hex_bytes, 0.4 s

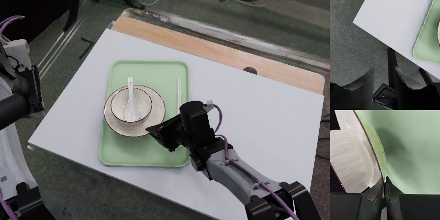R -38 753 346, -56 58 59, 32 81 -50, 3. L -302 592 318, -10 92 39, 97 0 23, 29. Camera 837, 0 88 48, 100 0 0

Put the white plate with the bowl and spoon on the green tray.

7EB8C48AE7EA8087FFFFF800800800800800800A94
